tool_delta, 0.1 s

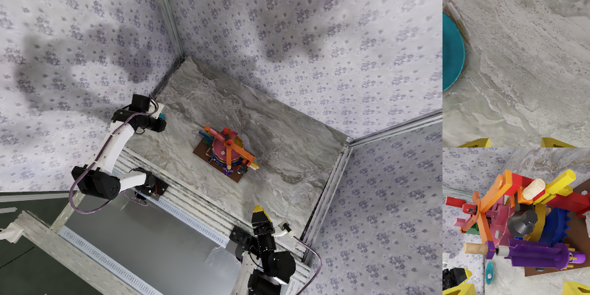R 145 670 -85, -8 35 93, 39 87 -30, 43. L -308 808 306, 16 95 25, 94 -7 -34, 24. Camera 942, 0 97 23, 100 0 0

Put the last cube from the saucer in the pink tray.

R500499499500500500501 L501469507504499495499
